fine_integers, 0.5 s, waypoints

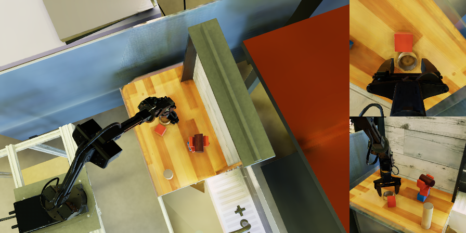R 338 170 28, 0 0 -100, -68 73 0, 55. Camera 308 -54 1069, 6 20 -98, 95 -31 -1
33794,16974,2802,-11517,29198,63,5476

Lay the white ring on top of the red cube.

33794,16974,1602,-11503,29229,78,5592
